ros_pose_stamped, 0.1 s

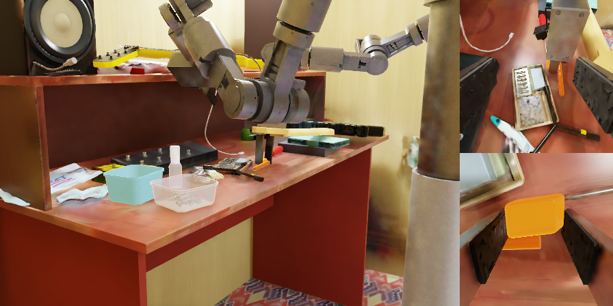R 520 -30 15, -1 12 -99, 4 -99 -12, 43. L 540 123 199, 15 -78 -61, -98 -19 -1, 63. Camera -222 1051 285, 62 -77 -19, -78 -63 0
right_pose: {position: {x: 0.5198, y: -0.0300, z: 0.0153}, orientation: {x: -0.998, y: -0.019, z: 0.002, w: 0.059}}
right_gripper: {position: 0.0427}
left_pose: {position: {x: 0.5404, y: 0.1232, z: 0.1993}, orientation: {x: 0.691, y: -0.572, z: 0.343, w: 0.280}}
left_gripper: {position: 0.0635}

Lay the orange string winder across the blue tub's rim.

right_pose: {position: {x: 0.5204, y: -0.0298, z: 0.0176}, orientation: {x: -0.998, y: -0.015, z: 0.001, w: 0.061}}
right_gripper: {position: 0.0000}
left_pose: {position: {x: 0.5393, y: 0.1202, z: 0.1975}, orientation: {x: 0.693, y: -0.571, z: 0.340, w: 0.281}}
left_gripper: {position: 0.0639}
